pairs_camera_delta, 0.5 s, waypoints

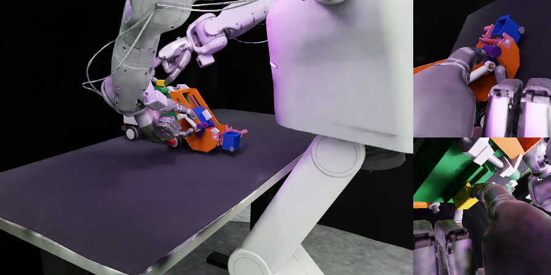R -138 -173 1186, -27 94 -19, 84 14 -52, 23, tips -38 -79 198, -35 -110 197, -18 -75 99, 1 -78 91, 19 -87 80. L -40 -36 1054, 96 7 27, -17 92 36, 24, tips -43 79 196, -41 110 196, -17 75 101, 3 76 93, 21 82 84. Camera 338, 0 -97 -26

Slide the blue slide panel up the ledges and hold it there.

R: position x=+0 y=+0 z=+0 rotation rx=+0.0 ry=+0.0 rz=+0.1 grip=-23 thumb thumb_x=+0 thumb_y=+0 thumb_z=+0 index index_x=+0 index_y=+0 index_z=+0 | L: position x=-38 y=-3 z=-10 rotation rx=-0.1 ry=+0.2 rz=-0.1 grip=+3 thumb thumb_x=+0 thumb_y=+1 thumb_z=+0 index index_x=+0 index_y=+0 index_z=+0
